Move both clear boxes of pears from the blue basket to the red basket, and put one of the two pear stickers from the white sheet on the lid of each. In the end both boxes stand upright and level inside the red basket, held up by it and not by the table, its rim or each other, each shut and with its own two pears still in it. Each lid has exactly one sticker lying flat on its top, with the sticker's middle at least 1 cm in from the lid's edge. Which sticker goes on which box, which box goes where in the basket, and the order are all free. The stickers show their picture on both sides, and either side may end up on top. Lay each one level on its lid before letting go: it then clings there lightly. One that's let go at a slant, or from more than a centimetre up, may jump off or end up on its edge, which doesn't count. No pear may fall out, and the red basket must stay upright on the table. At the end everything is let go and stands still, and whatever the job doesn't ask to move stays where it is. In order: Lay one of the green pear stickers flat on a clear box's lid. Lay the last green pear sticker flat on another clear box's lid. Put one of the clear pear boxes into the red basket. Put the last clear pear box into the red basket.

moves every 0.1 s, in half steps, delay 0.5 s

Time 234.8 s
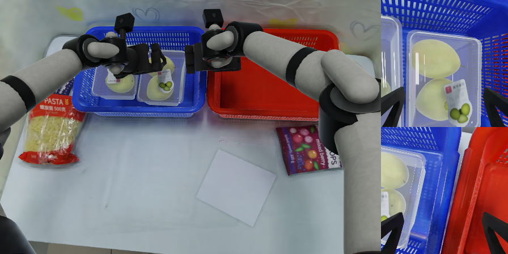C568 R500675369476589538597520515088e545587290 L464675371537583542593463491088e416592286

L502494504
L502494504
L500496504
L500496504
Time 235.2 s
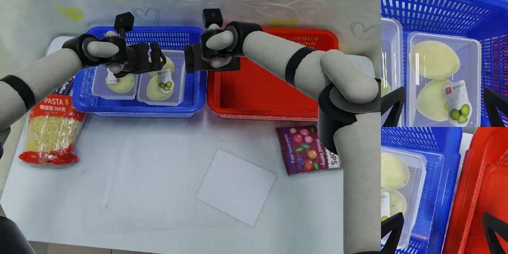C568 R500675370476589538597520515088e544587290 L464675372537583543593463491088e417592286

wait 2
L502508502
L504520504502502500500
L506528502
L506534496e519504509
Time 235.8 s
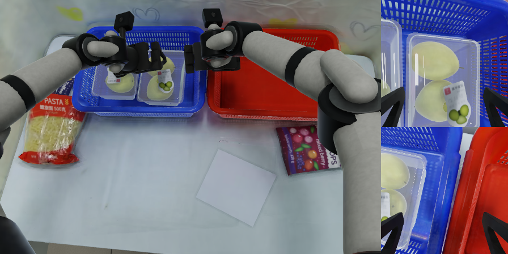C568 R500675370476589538597520515088e544587290 L464674372537582543592463491088e417592287

L506530496e521498509
L508522498
L516506503
L520506499
L520504497
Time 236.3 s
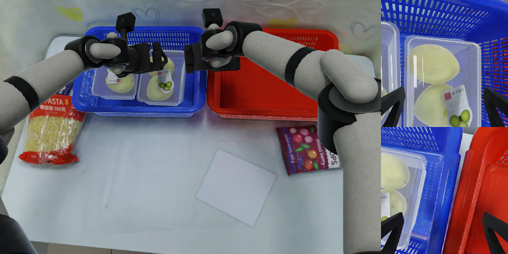C568 R500675370476589539597520515088e544587290 L465677373538581544592462490088e418593287

L516506495e516490507
L512506495e516486507
L516502497
L518496501
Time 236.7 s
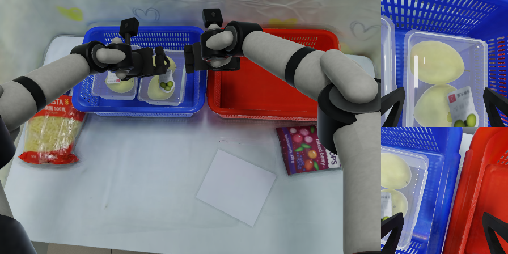C568 R500675370476589539597520515088e544587290 L467680373538581544592462490088e420593288

L516500499
L510502497
L506502498
Le508494504
